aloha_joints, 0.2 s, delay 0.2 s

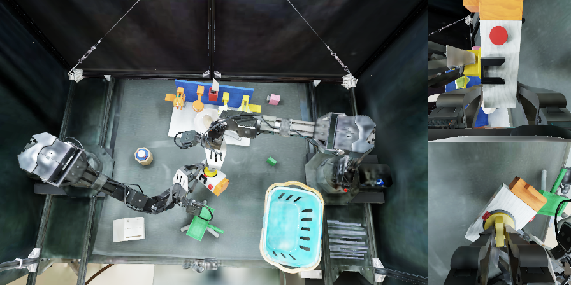R joints -14 16 0 31 71 -18, -1 -11 150, -45 19 -88, -89 3 46, 9. L joints -24 15 33 86 55 -54, -1 29 109, 60 -66 -45, -46 18 -87, 40. Camera -192 -20 1043, 30 0 -95, 3 -100 1
[-0.425, 0.263, 0.584, 1.505, 0.962, -0.944, 0.65, -0.245, 0.277, -0.007, 0.541, 1.233, -0.320, 0.15]

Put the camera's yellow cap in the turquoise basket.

[-0.424, 0.263, 0.584, 1.502, 0.962, -0.944, 0.00, -0.231, 0.270, -0.009, 0.542, 1.232, -0.640, 0.00]
